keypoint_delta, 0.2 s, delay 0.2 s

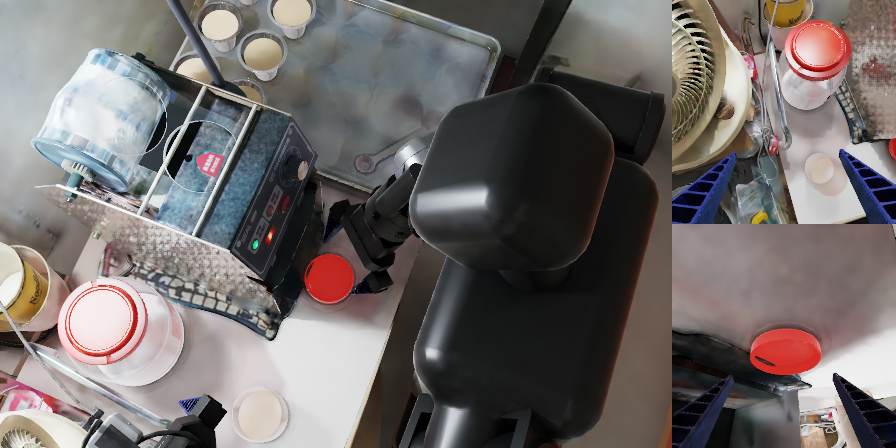R 9 1167 292, -42 88 -21, 45 0 -89, 102. L -229 907 -1, -49 80 35, 58 0 81, 103. Camera 1221, 0 95 30, 100 0 0

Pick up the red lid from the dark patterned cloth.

R493508495496499501502498494
